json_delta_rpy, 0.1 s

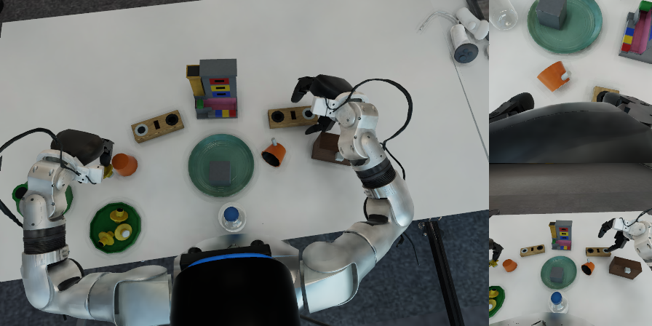R 332 -172 160, -13 56 -82, 98 21 -1, 71, tips -28 41 122, -28 125 123, -53 48 55. L 260 297 120, -27 -3 -96, 87 -44 -23, 16, tips 23 69 120, 27 103 117, 58 47 55. Camera 61 -17 725, 29 -3 -96, -10 -100 0

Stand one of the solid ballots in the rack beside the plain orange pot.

{"right": {"grip": 0.81}, "left": {"position": {"x": 16.8, "y": -7.2, "z": -0.3}, "rotation": {"roll": 4.9, "pitch": -2.9, "yaw": -3.5}, "grip": 0.07}}
